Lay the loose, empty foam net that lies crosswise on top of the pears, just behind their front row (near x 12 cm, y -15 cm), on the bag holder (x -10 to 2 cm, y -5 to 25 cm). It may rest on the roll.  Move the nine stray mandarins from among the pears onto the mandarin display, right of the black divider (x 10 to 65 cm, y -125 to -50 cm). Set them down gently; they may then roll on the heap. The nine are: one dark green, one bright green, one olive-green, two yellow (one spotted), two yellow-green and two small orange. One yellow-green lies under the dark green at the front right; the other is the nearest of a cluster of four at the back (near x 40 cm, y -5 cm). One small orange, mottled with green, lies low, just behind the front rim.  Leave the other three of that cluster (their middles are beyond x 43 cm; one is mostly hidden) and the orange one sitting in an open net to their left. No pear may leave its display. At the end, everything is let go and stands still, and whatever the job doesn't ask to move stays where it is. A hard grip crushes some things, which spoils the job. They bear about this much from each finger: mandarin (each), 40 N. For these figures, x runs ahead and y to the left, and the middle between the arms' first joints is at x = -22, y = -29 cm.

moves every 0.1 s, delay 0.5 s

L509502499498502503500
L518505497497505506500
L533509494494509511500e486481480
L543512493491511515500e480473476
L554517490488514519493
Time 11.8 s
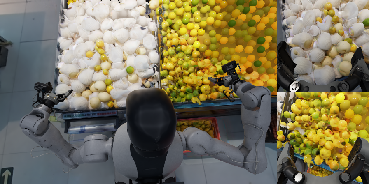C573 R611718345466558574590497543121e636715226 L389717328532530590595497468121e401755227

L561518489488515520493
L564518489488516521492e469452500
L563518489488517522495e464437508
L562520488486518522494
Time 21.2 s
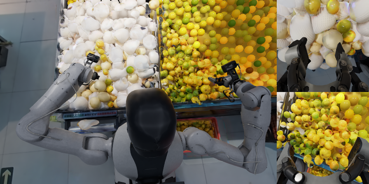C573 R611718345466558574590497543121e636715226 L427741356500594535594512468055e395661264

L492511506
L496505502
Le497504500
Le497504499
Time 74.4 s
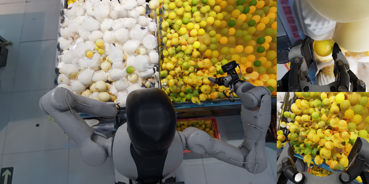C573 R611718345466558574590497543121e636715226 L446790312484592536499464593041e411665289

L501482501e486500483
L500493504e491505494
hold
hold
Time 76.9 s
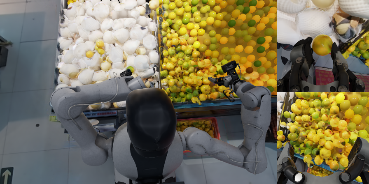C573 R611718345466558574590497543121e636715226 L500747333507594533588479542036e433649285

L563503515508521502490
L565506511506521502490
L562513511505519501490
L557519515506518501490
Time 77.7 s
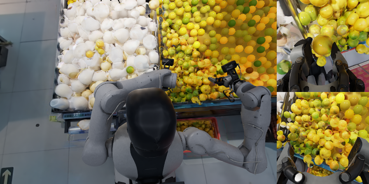C573 R611718345466558574590497543121e636715226 L552748349527588539595481477036e471660293

L507526502
L506521501
L505511499
L503505498
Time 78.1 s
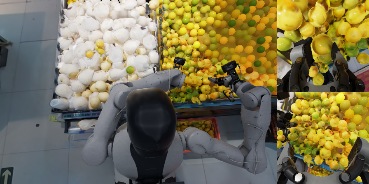C573 R611718345466558574590497543121e636715226 L566759356530586541591487461036e481679299

L502501498
hold
L500499498500500500514
L500499498500500500514
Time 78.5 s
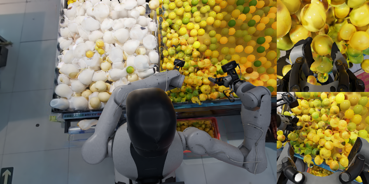C573 R611718345466558574590497543121e636715226 L569769358531587540591485462036e480694303

L500499499500500500511
hold
hold
hold
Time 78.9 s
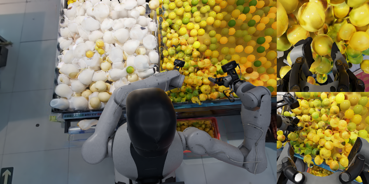C573 R611718345466558574590497543121e636715226 L569770358531587539591484462037e480696304

L497492497
L494484493
L493467491
L492456490e489459496
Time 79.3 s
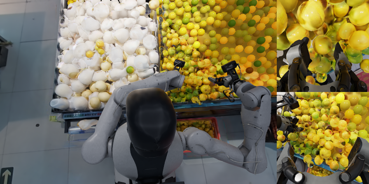C573 R611718345466558574590497543121e636715226 L569769358531587539591484462049e479695304

L478453489e476451497
L461455491503501502500
R491503498498499499500 L446469491503500503505
R482506497497499499500 L441480489503500502505
R466510495494497498490 L437488489502499502505e446468492
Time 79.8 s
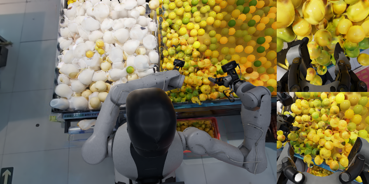C573 R611718345466558574590497543121e636715226 L567761354531587538591484463049e475689305

R455514492492496497490 L437488489501499502500e449465484
R443517491490494496486 L433489494502500504500
R438520489489493495491 L433490496502499503500
R434520489489493495487 L434491498502499503505
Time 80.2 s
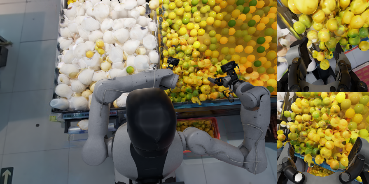C573 R609718344467560573590497543121e637715227 L550746349529587540592487462052e459672303

R434520488489493495491 L435492499502499503505e455476465
R433520488488492495486 L434492501502499503505e458477460
R433521488488492495490 L431491504503498503500
R433520489489492495487 L432492505502498503500
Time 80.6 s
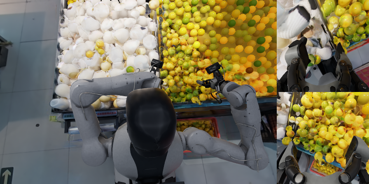C573 R591725340467570564588499547107e638713232 L524741344526587542592491463055e438661297

R433521488489492495491 L434493505501499503500
R432521487489492495487 L434492506502499502500
R433521487488492495491 L433493506502498502500
R435523488488492496487 L434493505502498502506
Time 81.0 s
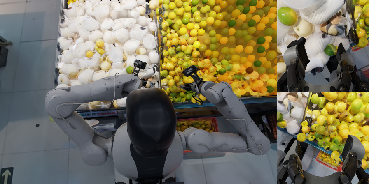C573 R566733334468581549585502552091e640709251 L498738343522587545593495463060e419654284

R437525488489493496491 L434493505502498502506
R445530489491494496491e455485550 L437493505501498502505
R451535491493495497495e458488539 L439493506501498502500
R468537495496498497500 L447493506
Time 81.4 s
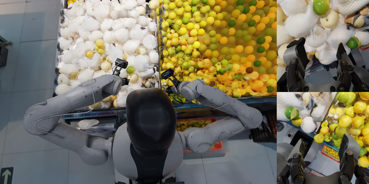C573 R541741329471590533581505558075e633704280 L471735344518586547593500464061e402655268

R476537496498498498500 L455495504501498501500e480528480
R485531496 L468497503e486523487
R491524497 L478498503
R496513499 L488499502
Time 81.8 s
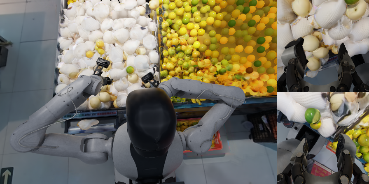C573 R518752323474595518577510563063e615701303 L445732344514586549593504465067e389663253

R499505499e499497501 L495500501
Re500495500
hold
hold
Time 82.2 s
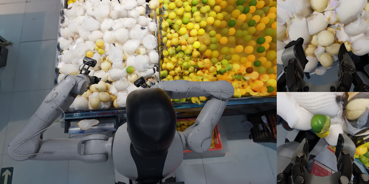C573 R509764322475596516576509565061e606703310 L429730345512586550594506466067e383672246

hold
R496512502
R492524504
R491531503
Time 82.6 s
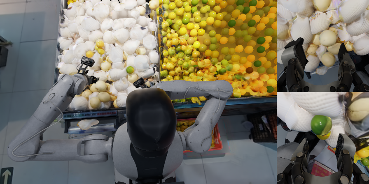C573 R509766321475596515576509564061e605704311 L427730345512586550594506467067e382674245

R491532503
R495522501499500500495
R498511499499500500495
R499503500499500500476e498496501
R500502501500500500478e498494501
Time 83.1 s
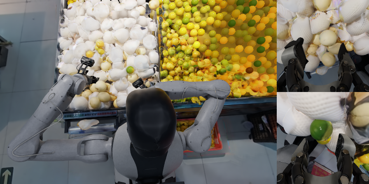C573 R506772323475596516576509564061e604706312 L427730345512586550594506467067e382674245

R500501501500500499481
R501500501500500500482
R502494500500500500482
R503489499500501500483
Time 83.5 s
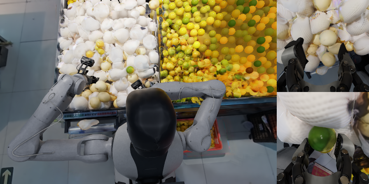C573 R505779323475596515576510564056e601710313 L427730345512586550594506467067e382674245

R505482497
R505478497
R506474497e507479495
R507472497e508477494
